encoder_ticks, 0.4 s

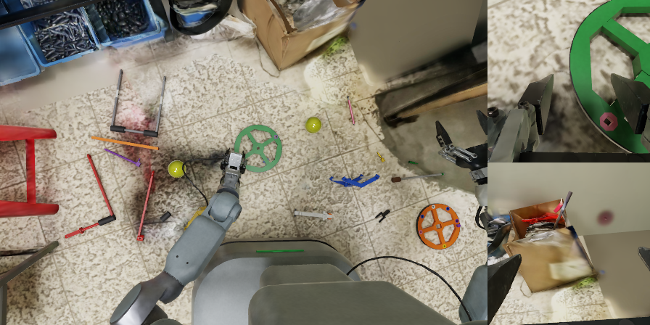R joints -99 62 72 134 41 -33 -23, 425 -341 537, 94 23 -25, 24 -97 3, 101. L joints 72 -60 11 -89 -38 14 -23, 387 136 44, 67 -16 -73, -21 -98 3, 51. Camera 293 200 1105, 5 -9 -100, -1 -100 9
918,2748,2865,3574,2509,1675,1789,101,2869,1367,2169,1041,1616,2204,1784,51

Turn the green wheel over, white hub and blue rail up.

918,2748,2865,3574,2509,1675,1789,101,2844,1350,2173,1081,1620,2198,1798,35
